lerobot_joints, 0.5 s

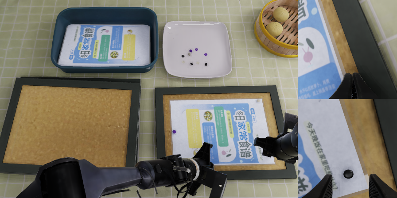R joints -16 81 -36 0 44 1, 215 -358 43, 9 -2 -100, -27 -96 -1, 34. L joints -72 119 -74 7 14 38, 171 -179 25, 20 -54 -81, -86 30 -41, 0. Camera 3 -7 866, 41 1 -91, 2 -100 0
{"right_j1.pos": -16.5, "right_j2.pos": 81.1, "right_j3.pos": -36.3, "right_j4.pos": -0.2, "right_j5.pos": 44.0, "right_j6.pos": 1.0, "right_grip.pos": 34, "left_j1.pos": -72.3, "left_j2.pos": 118.5, "left_j3.pos": -74.0, "left_j4.pos": 7.2, "left_j5.pos": 13.9, "left_j6.pos": 38.1, "left_grip.pos": 0}

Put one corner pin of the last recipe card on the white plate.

{"right_j1.pos": -15.9, "right_j2.pos": 82.9, "right_j3.pos": -34.0, "right_j4.pos": -0.4, "right_j5.pos": 40.1, "right_j6.pos": 1.7, "right_grip.pos": 33, "left_j1.pos": -72.2, "left_j2.pos": 119.2, "left_j3.pos": -74.2, "left_j4.pos": 6.9, "left_j5.pos": 15.0, "left_j6.pos": 38.5, "left_grip.pos": 1}
